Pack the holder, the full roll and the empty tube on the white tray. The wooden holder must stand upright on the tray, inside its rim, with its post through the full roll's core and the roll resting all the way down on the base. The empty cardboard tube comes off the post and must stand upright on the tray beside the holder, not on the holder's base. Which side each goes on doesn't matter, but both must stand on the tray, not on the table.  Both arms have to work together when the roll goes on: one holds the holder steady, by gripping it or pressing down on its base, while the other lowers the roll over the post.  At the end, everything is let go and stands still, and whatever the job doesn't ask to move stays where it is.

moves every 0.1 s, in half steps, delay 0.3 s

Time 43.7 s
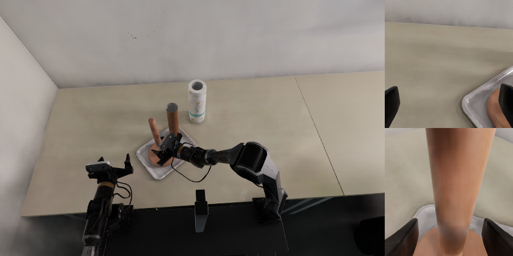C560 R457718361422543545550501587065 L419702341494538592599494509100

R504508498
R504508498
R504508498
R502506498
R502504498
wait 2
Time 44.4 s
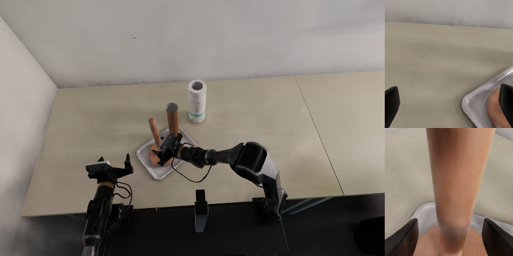C560 R458719361422544544550501587065 L419702341494538592599494509100

R519490489500500500534
R538478479502500502534
R558460466504500504520
R569442463505500508500
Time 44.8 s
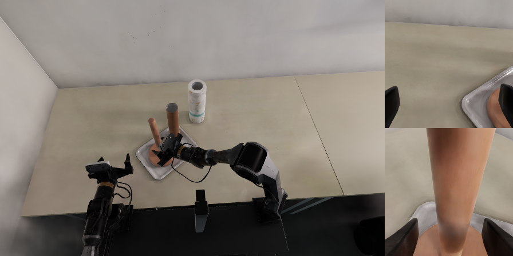C560 R458719361422545544550501587072 L419702341494538592599494509100

R573436495507506511500
R576440527507514513500
R592442568511526515500
R606442591513534517500
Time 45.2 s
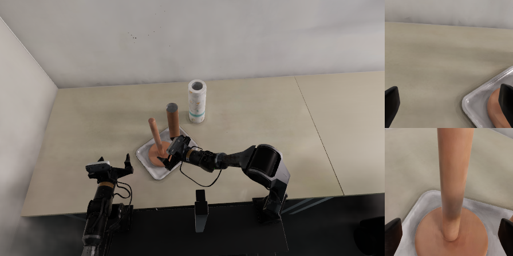C560 R467717356423546544550501587099 L419702341494538592599494509100

R611444610517538519500
R612448620519540521500
R603452629519540519500
R597454633519540517500
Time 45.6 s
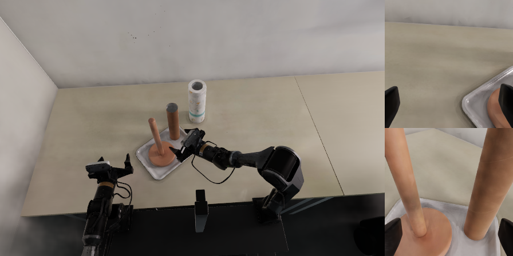C560 R483708365427538557562500578099 L419702341494538592599494509100

R580464622517534513500
R566468613515528511500
R550472590511522509500
R537476571510516507500
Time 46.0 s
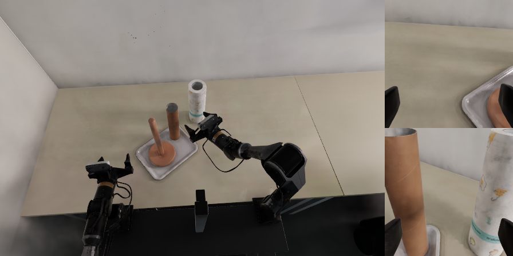C560 R501702387441527576579500562099 L419702341494538592599494509100

R519482541508508505500
R508486523506504504500
R501488512
R499488508
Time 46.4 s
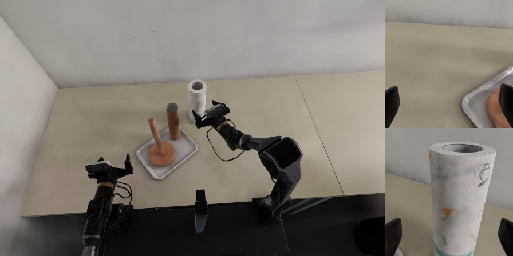C560 R509700400449521584585500552099 L419702341494538592599494509100

R501488508
R501486508
R501488508
R501488508
R501488508
R499488508
R499488508
R500490506
R500492504
R500492504
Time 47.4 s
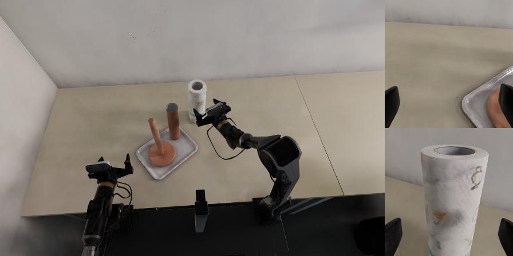C560 R510700402451520585586500550099 L419702341494538592599494509100

R500494504
R500494504
R502494504
R502494502
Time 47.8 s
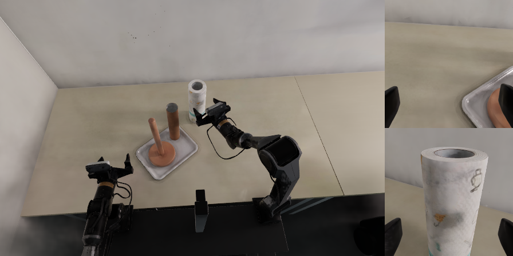C560 R510699402451519585587500550099 L419702341494538592599494509100

R500496502
R500494502
R500496502
R500496502
R500496502
R500496502
R500494502
R500496502
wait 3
R489500515
R480502529
R471506548
R464512558
R464516560
R466518556
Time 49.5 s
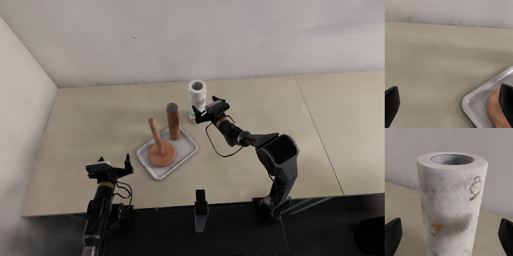C560 R508698406451517585587500550099 L419702341494538592599494509100

R475516540
R482514529
R491510515496500498492
R496508506496500498492
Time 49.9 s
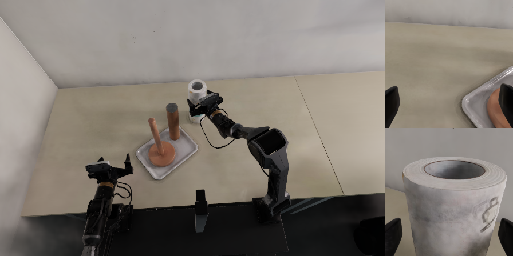C560 R502700416451517585587500550099 L419702341494538592599494509100

R498506500496500498485
R500504500498500498485
R500504500498500498485
R498504498498500498485
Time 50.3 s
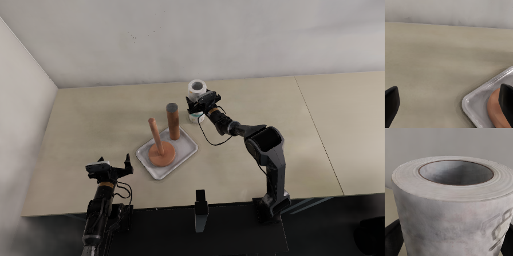C560 R500701419451517585586500550092 L419702341494538592599494509100

R498504498498500498485
R498504498498500498492
R498504498498500500492
R498504498498500500492
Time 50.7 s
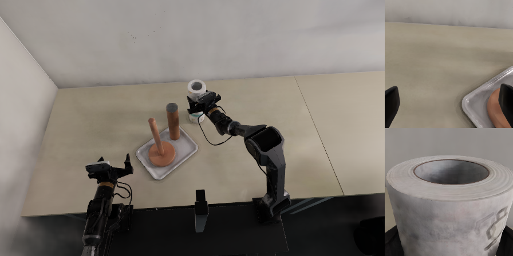C560 R501701419451518585587500550080 L419702341494538592599494509100

R498504498
R498504498
R498504498
R498504498
R500504500
R500488500500500500490
R498472502504500502490
R498438500
R500404500
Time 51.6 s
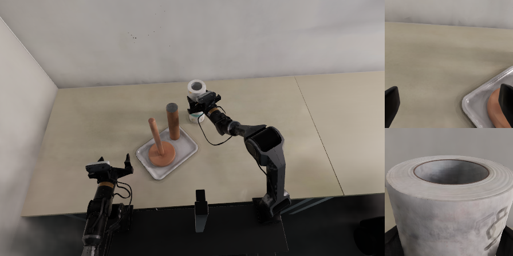C560 R501701419451518585587500550079 L419702341494538592599494509100

R500380498506500504490
R500368498508500505490
R500386498508500505490
R502406498506500504490
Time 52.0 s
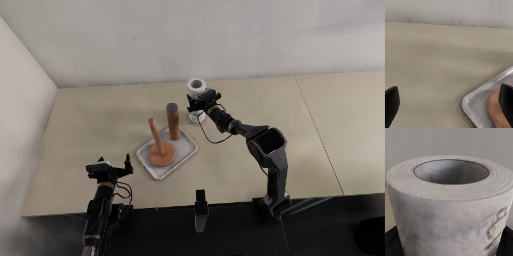C560 R500696419451520585586500550079 L419702341494538592599494509100

R502438498506500504490
R504458498
R504468498506500502490
R504470498506500502490
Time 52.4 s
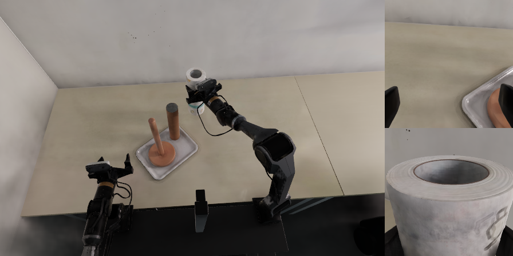C560 R500682419450518585586501550079 L419702341494538592599494509100

R504468498506500502490
R504466500508500503490
R504466500508500503490
R502464500508500505490
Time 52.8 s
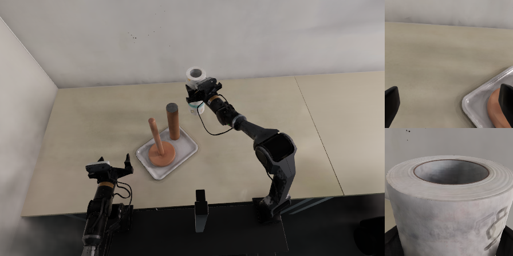C560 R500681419450519585586501550079 L419702341494538592599494509100

R504464500508500505490
R504464498508500503490
R504466498508500503490
R504466500508500503490
R504466500508500505490
R503446492508500505490 L519506509496510502500
R503426486510498505490 L539512519494522502500
R502388470510498505490 L560520528492532503500
R501360456510496505490 L572522535492538503500
R498338440508494505490 L576530537492538505500
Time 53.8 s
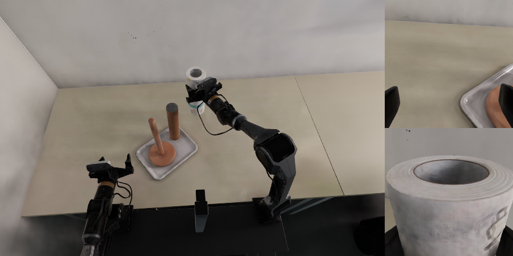C560 R500680419450519585586501551079 L421703342496540592600495507100

R495330429508492505490 L576534535492538505500
R487332421506488502490 L576538533493534508500
R482338415504486502490 L576542531493532508500
R470348408504484502490 L570546531495528508500
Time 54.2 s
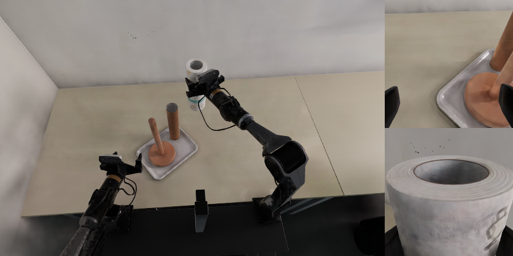C560 R500662413448518584585501552079 L432708347513547587599495487100

R465352403504482502490 L564548532496524506500
R453362401504478502490 L562552530496522504500
R445368398504476502490 L562556528496520504500
R431382393504472502490 L556562526496518504500
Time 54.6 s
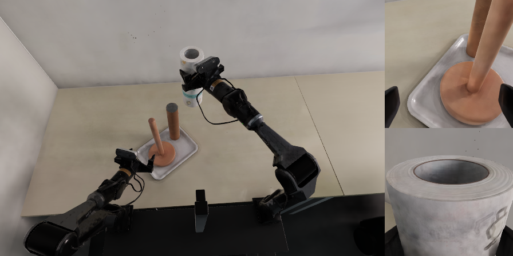C560 R495638400441517579580501559079 L445717352527554580595498469100

R421394392504468502490 L550566526496516504500
R405424399502468500490 L531566518500508502500
R394450405500466498490 L517566509
R397476417500470500490 L506546500502502500500
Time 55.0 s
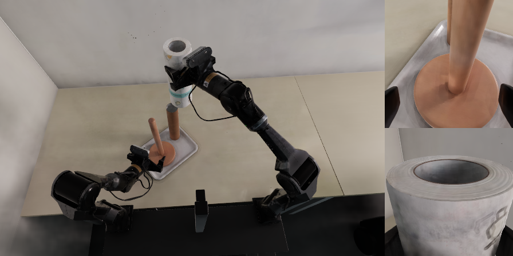C560 R484617384430515570571501570079 L455729356534559573591499459100

R409492430500474500490 L496528496500500502500
R431500447502480502490 L493520489496500504500
R451500459502486502490 L489524483492500505500
R476494474504492504490 L489522483490500505500
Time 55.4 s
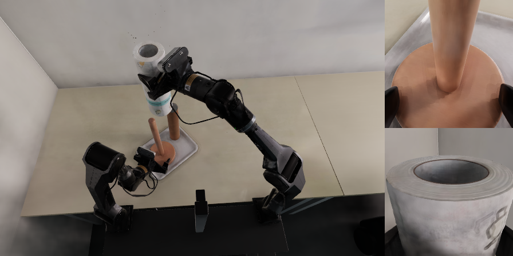C560 R468610370420516558558501581079 L458738358536560571590499456100

R491484485504496506490 L489522483490498505500
R501478492504498506490 L489522481490498505500
R502480494504500506490 L489520483490498505500
R502480494504500506490 L489520483490498505500
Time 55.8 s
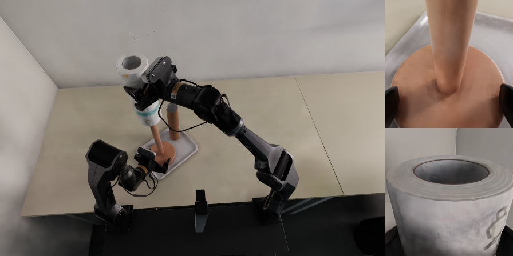C560 R458613363415518550551501586079 L458739358537559572589500455100

R502480494504498506490 L489522483490498505500
R504480496504500504490 L489522483490498505500
R504480496504500504490 L489520483490498505500
R504480496504500506490 L489520483490498505500
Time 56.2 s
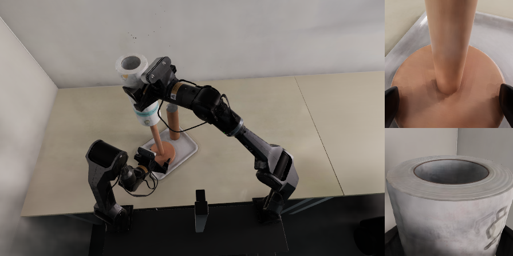C560 R457613362415518549550501586079 L458739358536559572589500455100

R504482496504500504490 L489520483490498505500
R506482496 L489520483490498505500
R504484496 L489520483490500505500
R504484496 L489522483490500505500
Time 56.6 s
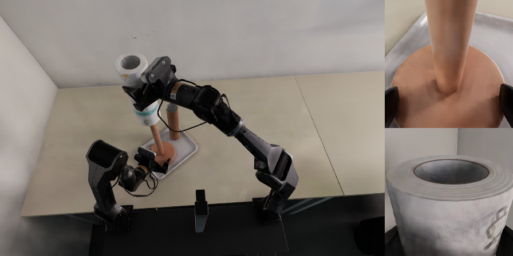C560 R457613362415517549550501586079 L458739358536559572589500455100

R506482496 L489520483490500503500
R504484496 L489520483490500503500
R504484496 L489520483490500503500
R506482496 L491520483490498503500
R504484496 L491520483490498503500
R504484496 L491520483490498503500
R504484496 L489520483490498503500
R504484496 L489520483490498503500
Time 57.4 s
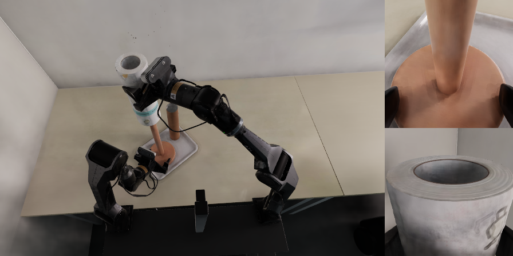C560 R457613362415517549550501586079 L458739358537559572589500455100

R504484496 L489520483490498503500
R504484496 L489518485490498503500
R504484498 L489520485490498503500
R504486498 L491518487490498503500
R506488498 L493516487492498503500
R504490498 L493518485490498503500
R504490498 L491516487492498503500
R504490498 L491516487492498503500
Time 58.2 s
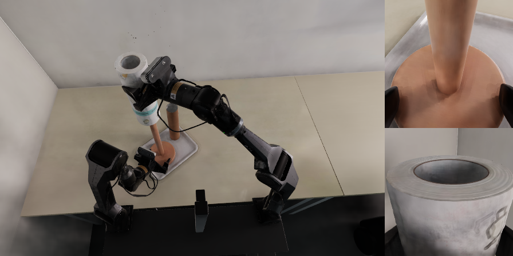C560 R457612362415517549550501587079 L458739358537559572589500455100

R504490498 L493516487492498503500
R504490498 L493516487492498503500
R504490498 L491516487492498503500
R506490498 L491516487492498503500
R504490498 L491516487492498503500
R504490498 L491518487490498503500
R504490498 L491518487490498503500
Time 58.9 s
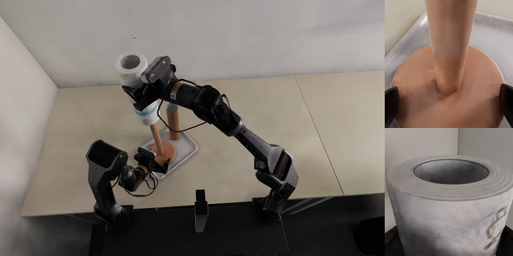C560 R457612362415516549550501587079 L458739358536559572589500455100

R506500502 L491520485490498503500
R506512504500502500490 L489522483490498505500
R504524504 L489524481488498505500
R504530502 L487528479486498505500
R506532502 L487526481486500505500
R506530500 L487526481488498505500
R506534498 L489526481488498505500
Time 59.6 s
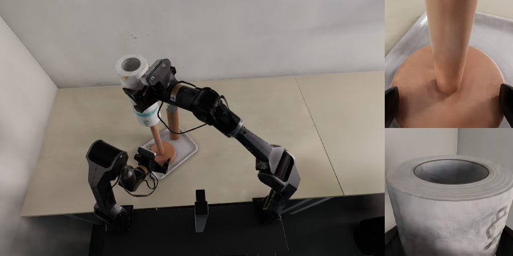C560 R457615363415517550550500586079 L458739358536559572589500455100

R506542498 L489526479488500505500
R506556500 L487526481486498505500
R502568500 L487526481486498505500
R502562500 L489526479486498505500
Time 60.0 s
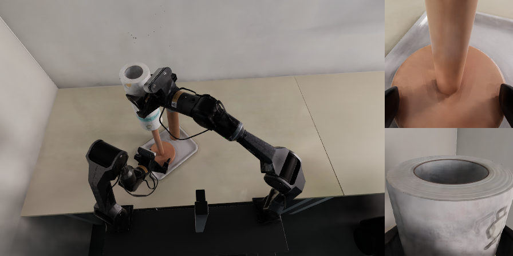C560 R457622363415518550551500586079 L458739358537558572589500455100

R502564498 L489526479486500505500
R502566498 L489526479486500505500
R502568496502498504490 L489526479486498505500
R500572498 L489526479486498505500
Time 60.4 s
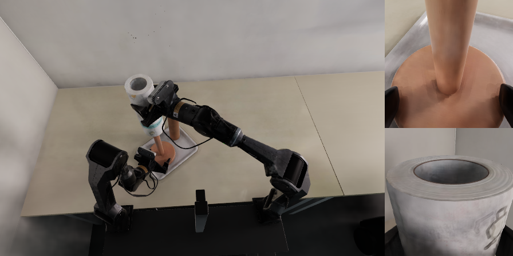C560 R457636363416518550551500586079 L458739358537558573589500455100

R500576498 L487526479486498505500
R502574498 L487526481486498505500
R500576500 L487526481486498505500
R500582502 L489526479486498505500
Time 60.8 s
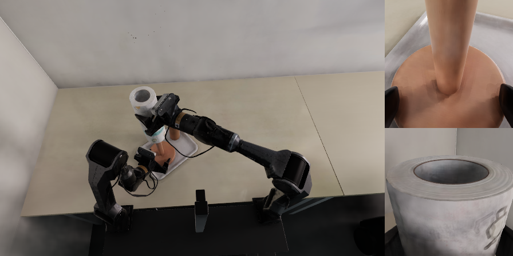C560 R457649363415518549550500586079 L458739358537558572589500455100

R498586504 L489526479486498505500
R496592502 L489526479486498505500
R496592502 L487526479486498505500
R498590502 L487526481486498505500
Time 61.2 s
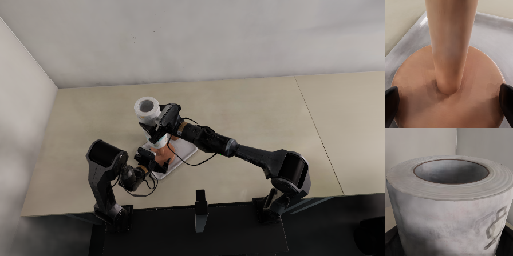C560 R458662362415516549550500587079 L458739358537558572589500455100

R498590502 L487526481486498505500
R498584502 L489526479486498505500
R498574502 L489526479486498505500
R500558500 L489526479486498505500
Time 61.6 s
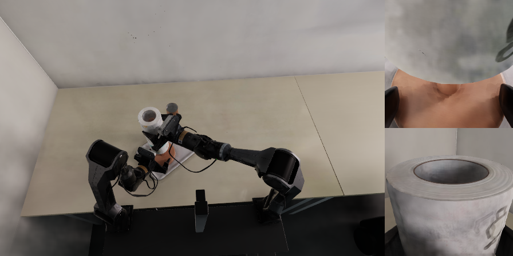C560 R457677362415517550550500586079 L458739358537558572589500455100

R502546500498500500490 L487526479486498505500
R502538498496498498490 L487526479486498505500
R502534498 L487526481486498505500
R502532498496500496490 L487526479486498505500
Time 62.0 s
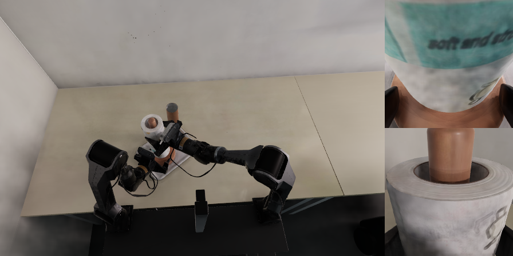C560 R457688363415517550551500586079 L458739358537558572589500455100

R502530500 L489526479486498505500
R504528502 L489526479486498505500
R506528502 L487526479486498505500
R506526502496502496490 L487526479486498505500
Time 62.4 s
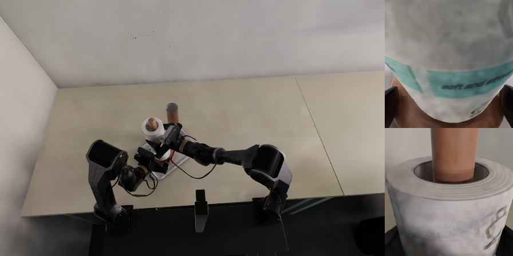C560 R457693362415518549550500587079 L458739358537558572589500455100

R506522502 L487526481486498505500
R504520502 L487526481486498505500
R504520502 L489526479486498505500
R504520502496502496521 L489526479486500505500
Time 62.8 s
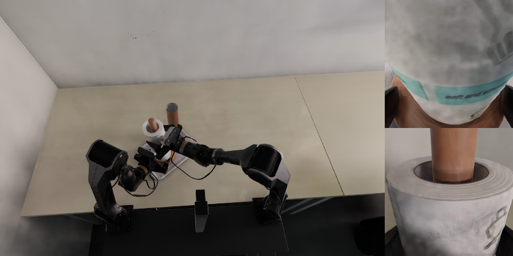C560 R457695362415519549550500587079 L458739358537558572589500455100

R504520502498502496521 L489526479486498505500
R504520502498502496514 L489526479486498505500
R504520502 L487526479486498505500
R506520502 L487526479486498505500
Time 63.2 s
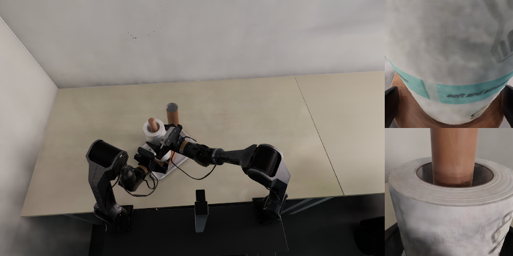C560 R457695362415519549550500587092 L458739358537558572589500455100

R506522502 L487526481486498505500
R504518500 L489526479486498505500
R504518500 L489526479486498505500
R504518500 L489526479486498505500
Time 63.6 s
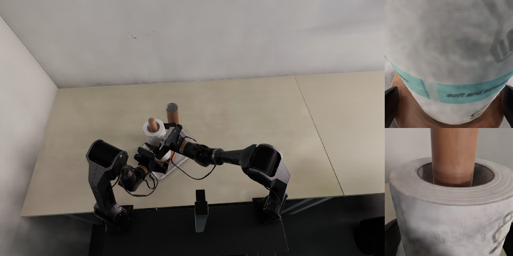C560 R457695362415518549550500587099 L458739358537558572589500455100

R506518500 L487526479486498505500
R506516500 L487526479486498505500
R504516500 L487526479486498505500
R504516502 L487526481486498505500
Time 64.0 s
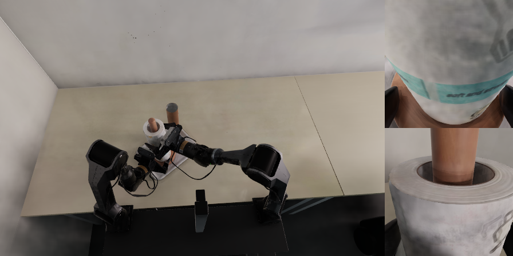C560 R457695362415518549550500587099 L458739358537558572589500455100

R504516502 L487526481486498505500
R504516500 L489526479486498505500
R506516500 L489526479486498505500
R506516502 L489526479486498505500
R504514502 L487526479486498505500
R504514502 L487526479486498505500
R504514500 L487526479486498505500
R521512493 L494508494494498502500
R535510484 L501490508504498498500
R560502470 L500466504
R575490461 L496446496
R579486457 L486420473
R577488459 L475402454
R562492466 L465410431
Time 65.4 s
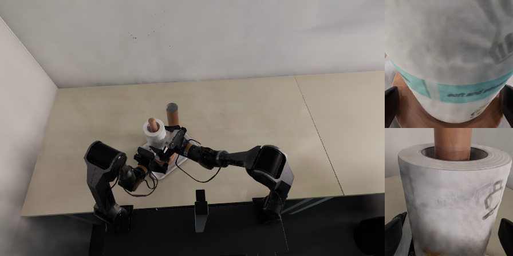C560 R462697360415521549550500587099 L458738358536559572589500455100

R550494473 L458422417
R531498484 L461444427
R517502493 L468460440498500500500
R510504499 L480476467
